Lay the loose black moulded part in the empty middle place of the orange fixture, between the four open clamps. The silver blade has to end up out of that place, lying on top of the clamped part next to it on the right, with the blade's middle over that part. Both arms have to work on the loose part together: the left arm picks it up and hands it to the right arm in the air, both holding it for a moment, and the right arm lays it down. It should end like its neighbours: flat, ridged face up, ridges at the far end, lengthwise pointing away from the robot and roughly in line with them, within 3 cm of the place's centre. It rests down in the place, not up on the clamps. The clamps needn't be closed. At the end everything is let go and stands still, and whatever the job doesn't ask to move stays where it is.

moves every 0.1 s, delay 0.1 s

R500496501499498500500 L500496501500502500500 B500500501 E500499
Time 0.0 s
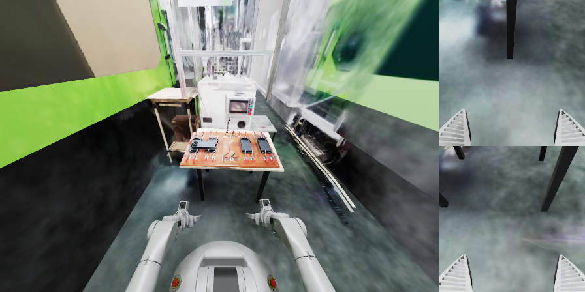C536 R559711347497586551600503501119e553607228 L451711344504586551600497497119e434606226 E500536

R501491503499496500500 L501491503500505500500
R502479510499492499500 L502480506499510500500
R503471513498490499500 L502471509499514501500
R506466516497488499500 L500466512499515502500
R505465516497487499500 L499465512499516501500
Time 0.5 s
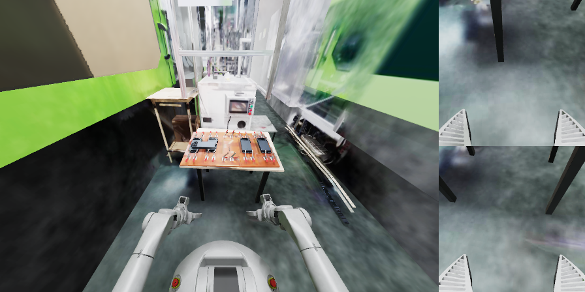C536 R559701349490588547599503514119e560607233 L453702346513587548598497480119e425604231 E500536

R507463517498487498500 L499464513500516501500
R507463517498488498500 L497464513500516502500
R505463517498490498500 L499465513499517502500
R502463519498492498500 L497464514500517502500
R496462520499495498500 L496464516500516502500
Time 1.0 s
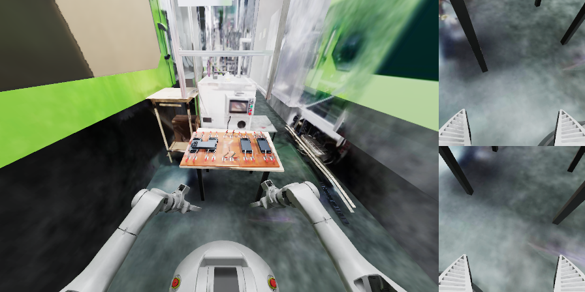C536 R558685356482590540594504534119e577605246 L455684352526588541588496452119e408595244 E500536

R498461521499499496500e559469546 L497465515500516502500
R493456522498502496500e547468550 L497465517500516502500
R490447525499505496500e532470553 L497466519501516502500
R482440530500510497500e509478553 L497465522501516502500
R475436533501514497500e487486551 L497466521501516502500
